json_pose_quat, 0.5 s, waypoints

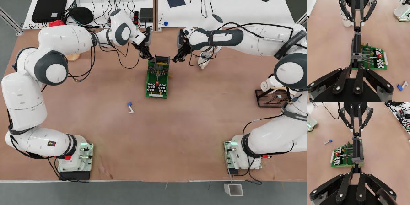R 554 -123 166, -3 49 -87, 99 -12 -10, 24. L 574 52 164, -14 -47 -87, -99 8 12, 24. Camera -88 20 1054, 35 1 -94, 0 -100 -1
{"right": {"position": [0.554, -0.123, 0.166], "rotation": [0.199, -0.731, -0.634, -0.154], "gripper": 0.024}, "left": {"position": [0.574, 0.052, 0.164], "rotation": [0.221, 0.667, -0.700, 0.127], "gripper": 0.024}}

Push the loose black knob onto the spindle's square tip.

{"right": {"position": [0.555, -0.115, 0.165], "rotation": [0.206, -0.730, -0.633, -0.156], "gripper": 0.000}, "left": {"position": [0.571, 0.056, 0.166], "rotation": [0.228, 0.663, -0.701, 0.130], "gripper": 0.000}}
